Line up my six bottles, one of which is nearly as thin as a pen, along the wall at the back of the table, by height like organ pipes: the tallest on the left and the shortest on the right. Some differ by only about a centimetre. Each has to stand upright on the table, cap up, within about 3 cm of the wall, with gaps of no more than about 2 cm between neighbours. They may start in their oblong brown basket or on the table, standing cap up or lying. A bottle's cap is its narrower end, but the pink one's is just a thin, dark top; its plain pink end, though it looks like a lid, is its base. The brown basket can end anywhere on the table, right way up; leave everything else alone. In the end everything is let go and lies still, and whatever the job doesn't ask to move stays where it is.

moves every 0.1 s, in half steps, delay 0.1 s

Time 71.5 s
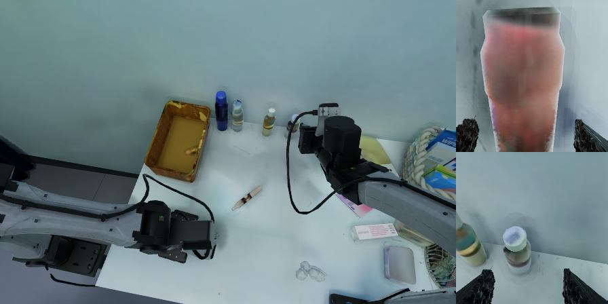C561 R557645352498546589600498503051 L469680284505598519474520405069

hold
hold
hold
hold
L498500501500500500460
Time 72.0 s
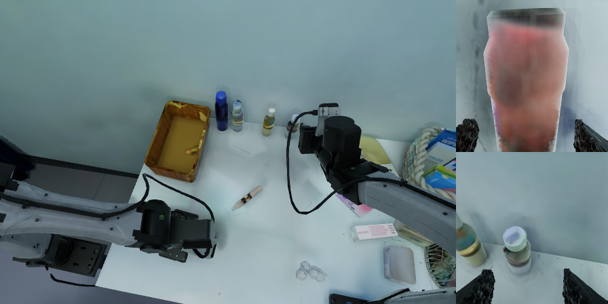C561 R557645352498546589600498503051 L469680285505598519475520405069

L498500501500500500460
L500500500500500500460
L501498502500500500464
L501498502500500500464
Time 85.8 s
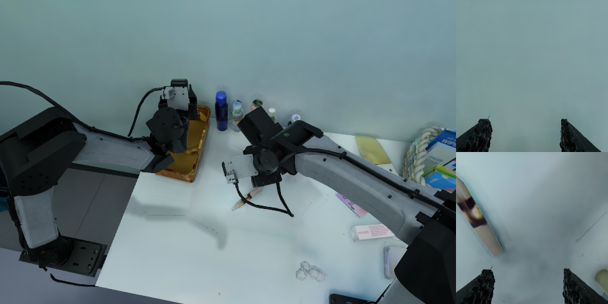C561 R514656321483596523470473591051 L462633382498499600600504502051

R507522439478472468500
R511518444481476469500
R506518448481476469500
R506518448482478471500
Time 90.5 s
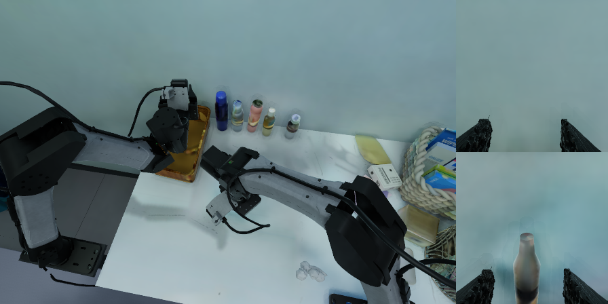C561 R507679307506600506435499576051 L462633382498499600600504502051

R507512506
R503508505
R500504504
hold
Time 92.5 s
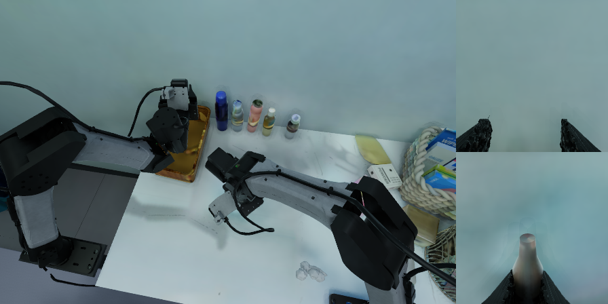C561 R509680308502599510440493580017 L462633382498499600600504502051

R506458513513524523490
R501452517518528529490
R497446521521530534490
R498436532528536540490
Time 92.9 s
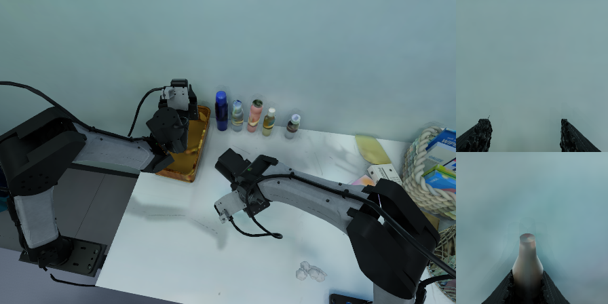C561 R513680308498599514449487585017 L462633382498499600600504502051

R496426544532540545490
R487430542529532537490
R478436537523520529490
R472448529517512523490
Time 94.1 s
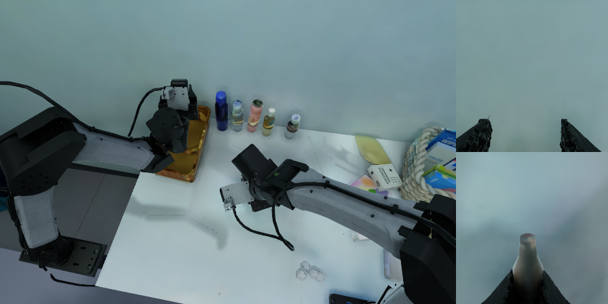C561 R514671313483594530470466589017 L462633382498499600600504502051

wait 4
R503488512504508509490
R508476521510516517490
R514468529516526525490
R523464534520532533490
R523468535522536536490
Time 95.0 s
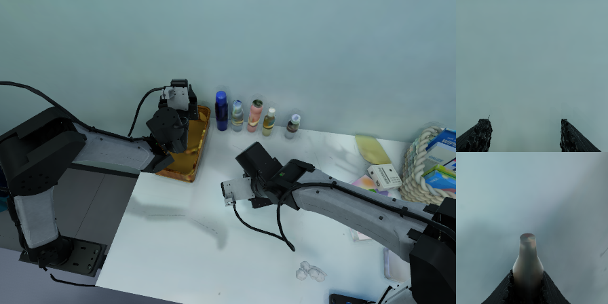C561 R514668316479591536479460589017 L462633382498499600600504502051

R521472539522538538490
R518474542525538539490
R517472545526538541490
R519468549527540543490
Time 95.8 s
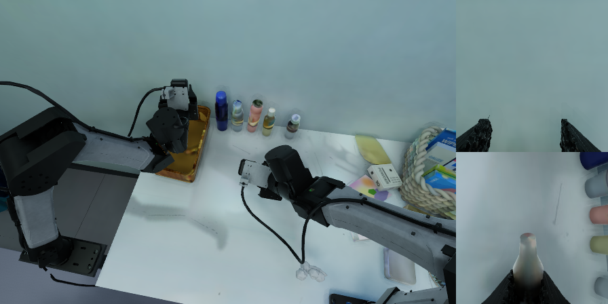C561 R521663326468572562527445579017 L462633382498499600600504502051

R528458560532542545490
R529458561532542545490
R530460563532542545490
R535468565530544545490
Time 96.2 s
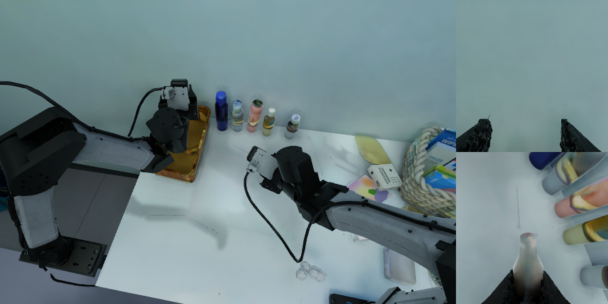C561 R524658333468557576552443564017 L462633382498499600600504502051

R537482564528544544490
R542496564524544542490
R543498564524542542490
R545494567524544542490
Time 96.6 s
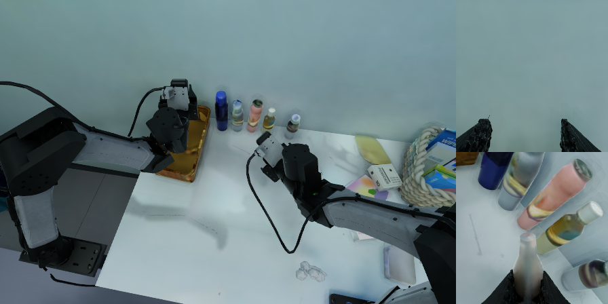C561 R528655343474542587573450546017 L462633382498499600600504502051

R546490569527544543490
R543486573528544544490
R540476580530544545490
R540470585533544546490
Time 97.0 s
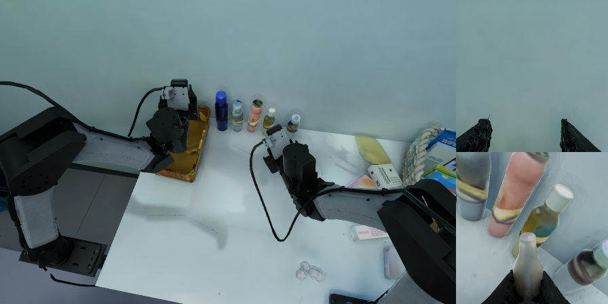C561 R533657352486532594588461527017 L462633382498499600600504502051

R542472584533546546490
R544482579532546545490
R544490570529544542490
R538494548522534532490
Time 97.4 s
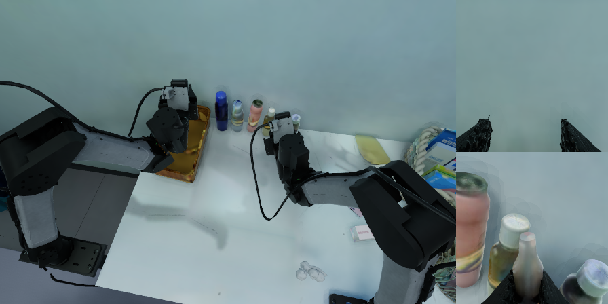C561 R537655364500519598597477505017 L462633382498499600600504502051

R536500538522534532490
R531506534522534532490
R526512527517530527490
R523524516510522517490
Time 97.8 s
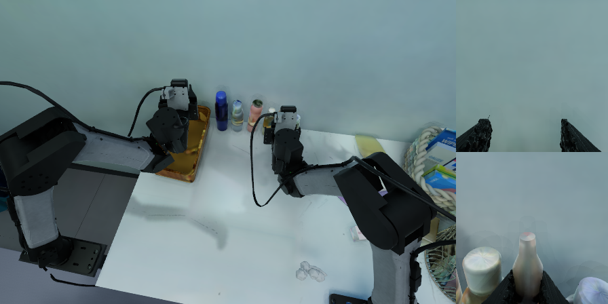C561 R539655371512511599599492489017 L462633382498499600600504502051

R520526506507514510490
R513526505507508506490
R513530505506506504490
R512530506505506502490
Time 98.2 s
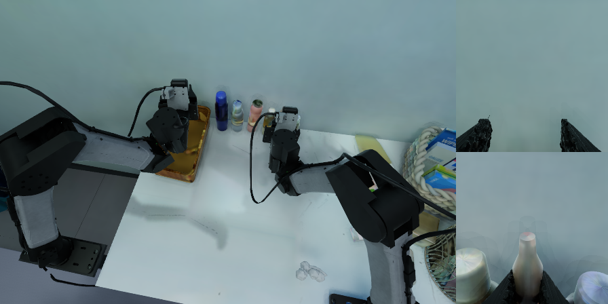C561 R541657372516510598599497484017 L462633382498499600600504502051

R512528506505506502490
R512524506505506502490
R513520505504506503490
R512516503504506503490
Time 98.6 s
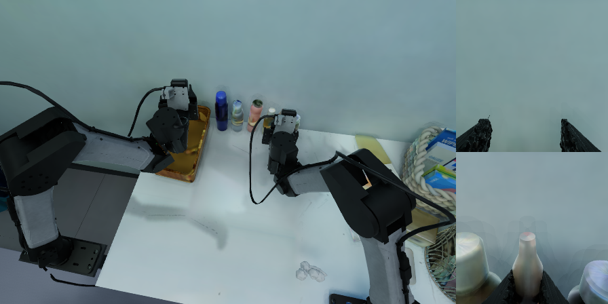C561 R540660373516509598599497484017 L462633382498499600600504502051

R514512502504506503490
R514514502503506501490
R514514502503506501490
R514514502503506501490
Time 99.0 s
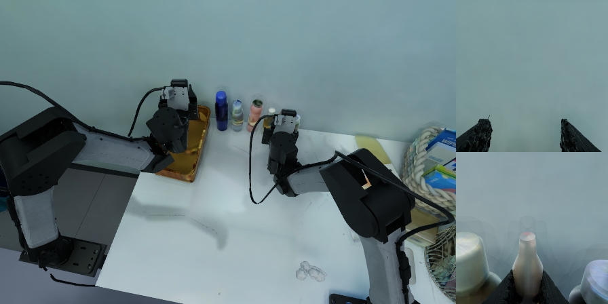C561 R540660373517509598599498484017 L462633382498499600600504502051

R512514501
R509508500
R504500500
hold
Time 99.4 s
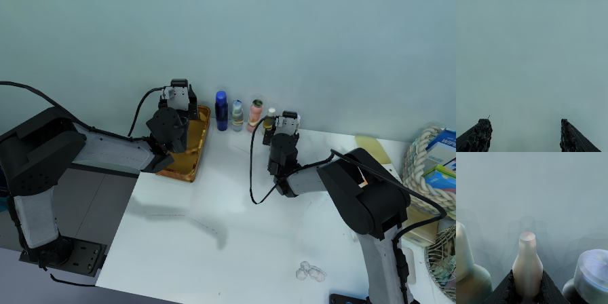C561 R542662373519509598598498481017 L462633382498499600600504502051

hold
hold
hold
hold
R500502500
R500504500
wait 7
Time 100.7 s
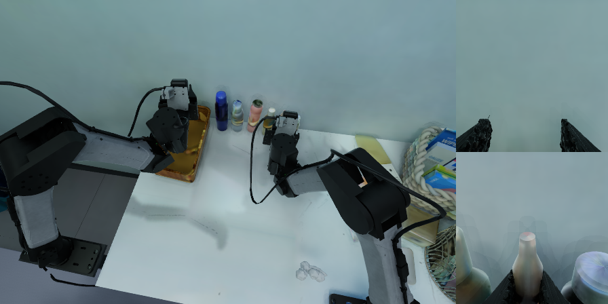C561 R542662373519508598598498481017 L462633382498499600600504502051

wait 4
R498500501500500500514
R498500501500500500510
R498500501500500500508
hold
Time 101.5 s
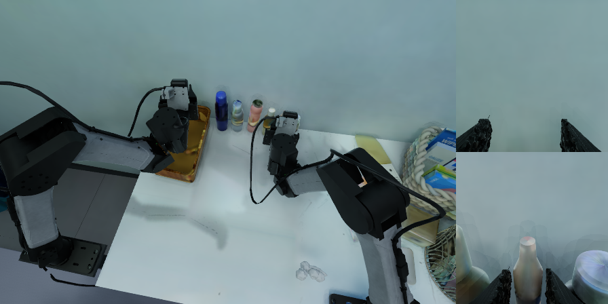C561 R542662373519508598598498481027 L462633382498499600600504502051

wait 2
R497474499
R495446498499498498500
R496424495
R496400495
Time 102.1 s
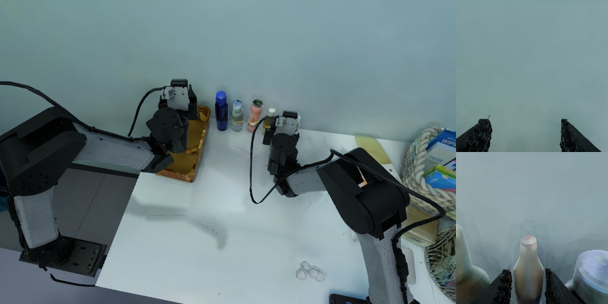C561 R542662373519509598598498481027 L462633382498499600600504502051

R493382472506498499500
R489386450507500497500
R490428432
R485470427495500494500
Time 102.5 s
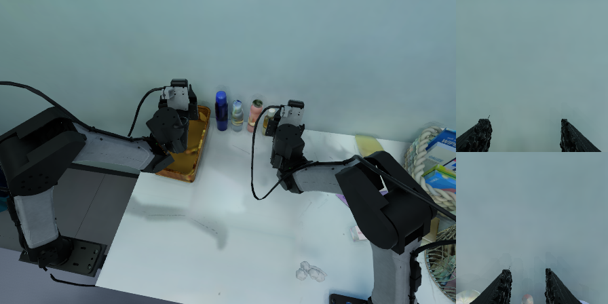C561 R542647371520504598598501480027 L462633382498499600600504502051

R486496433492498493500
R493498443493500494500
R497486453
R498476459
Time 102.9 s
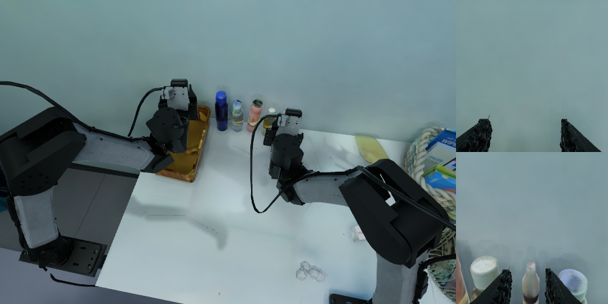C561 R540648364519507598598498481027 L462633382498499600600504502051

R495474461
R495476462501500502500
R495476462
R495474462
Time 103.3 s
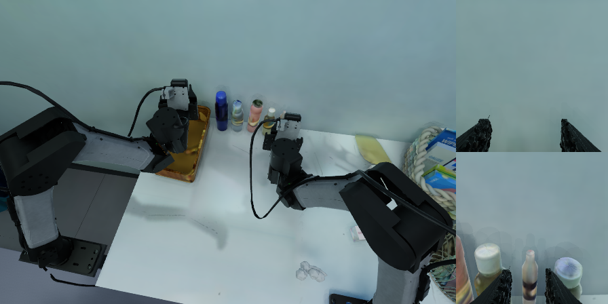C561 R540649360519508598598497481027 L462633382498499600600504502051

R498472468
R498470472
R500470478
R500468478
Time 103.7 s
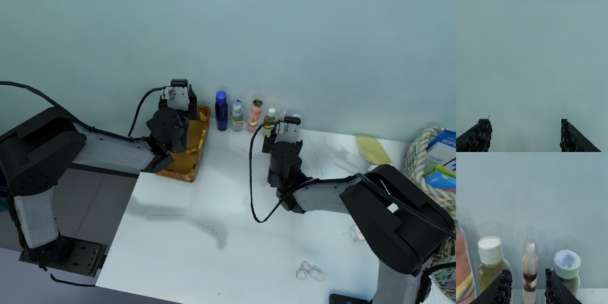C561 R539650359519509598598497481027 L462633382498499600600504502051

R499468478
R500468480
R498470486
R500482491
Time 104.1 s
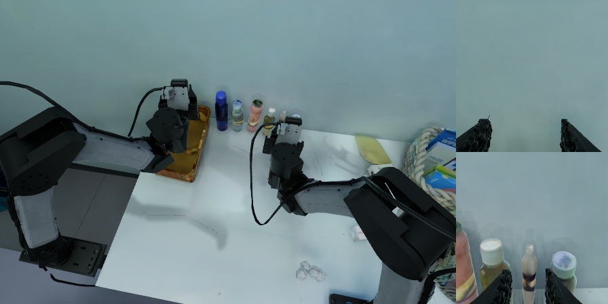C561 R539647357519508598598498481027 L462633382498499600600504502051

R500498496
R501506497
R500506500
R500504500
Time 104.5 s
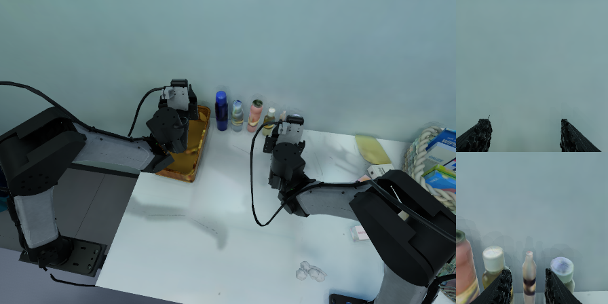C561 R539645356519507598598499481027 L462633382498499600600504502051

R500504500
R500504500
hold
hold
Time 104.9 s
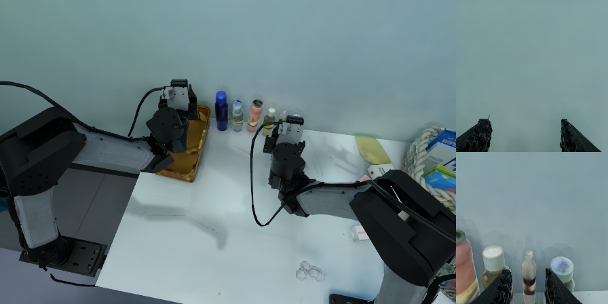C561 R539645356519507598598499481027 L462633382498499600600504502051

hold
hold
hold
hold
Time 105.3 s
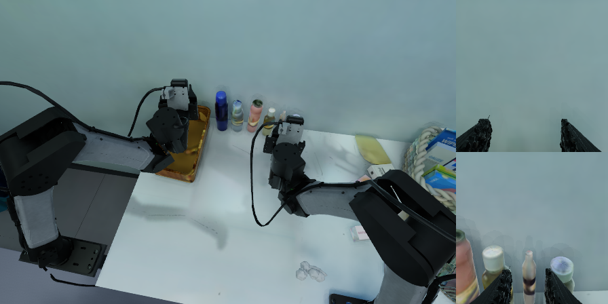C561 R539645356519507598598499481027 L462633382498499600600504502051

hold
hold
hold
hold
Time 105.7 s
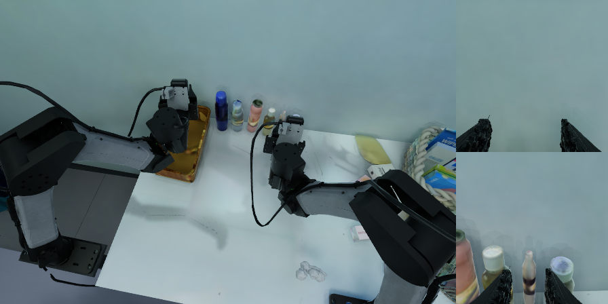C561 R539645356519507598598499481027 L462633382498499600600504502051

done
